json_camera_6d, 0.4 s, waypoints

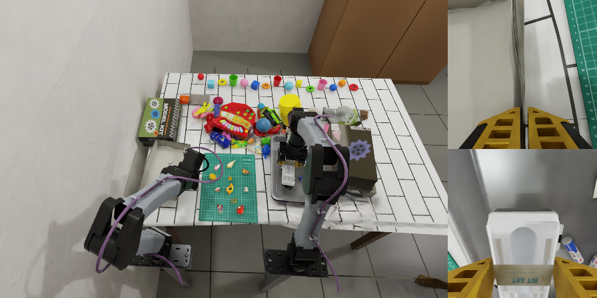R 256 55 1019, -2 61 79, 99 13 -8, 46. L -150 102 985, -16 2 99, 95 28 15, 2. Camera 946, 1 -55 -83
{"right": {"position": [0.256, 0.055, 1.019], "rotation": [0.154, -0.777, 0.610, 0.988, 0.132, -0.082], "gripper": 0.046}, "left": {"position": [-0.150, 0.102, 0.985], "rotation": [0.274, -0.960, 0.060, 0.948, 0.280, 0.150], "gripper": 0.002}}

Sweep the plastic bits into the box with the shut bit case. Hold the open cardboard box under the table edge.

{"right": {"position": [0.256, 0.039, 1.002], "rotation": [0.170, -0.812, 0.558, 0.985, 0.149, -0.082], "gripper": 0.000}, "left": {"position": [-0.150, 0.103, 0.985], "rotation": [0.275, -0.960, 0.060, 0.948, 0.281, 0.148], "gripper": 0.001}}
